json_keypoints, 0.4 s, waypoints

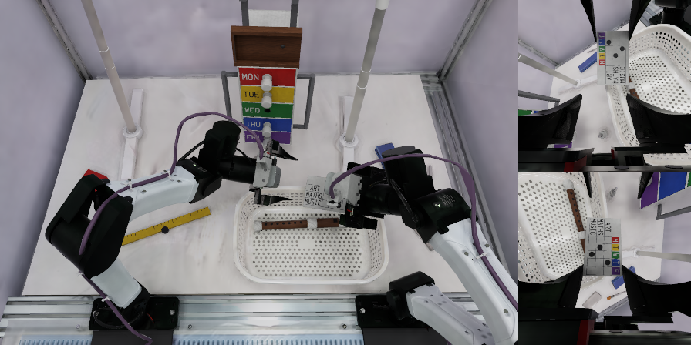R 212 -194 178, 45 55 -71, 89 -17 43, 76. L 269 -57 168, -6 -97 -25, -88 17 -44, 89. Camera -175 0 944, 51 2 -86, 0 -100 -2
{"right": {"points": [158.6, -259.6, 263.0, 169.6, -185.7, 157.6, 254.6, -201.6, 198.8]}, "left": {"points": [276.8, 59.3, 197.3, 221.1, -47.4, 143.7, 317.1, -66.0, 191.3]}}

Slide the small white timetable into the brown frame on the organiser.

{"right": {"points": [172.2, -262.5, 281.4, 214.0, -184.7, 195.6, 257.9, -192.2, 227.9]}, "left": {"points": [282.6, 107.7, 215.7, 233.1, -5.5, 169.6, 336.0, -12.5, 206.3]}}
